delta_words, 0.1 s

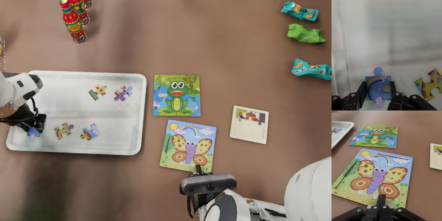R 80 841 205, -8 64 76, 100 1 10, 0. L -417 847 338, 0 100 0, 100 0 -9, 40. Camera 861, -1 91 42, 100 1 0

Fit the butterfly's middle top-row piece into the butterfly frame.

R right 5 down 18 near 4 cw 1 tipright 1 L right 3 near 1 tipaway 0 close 40
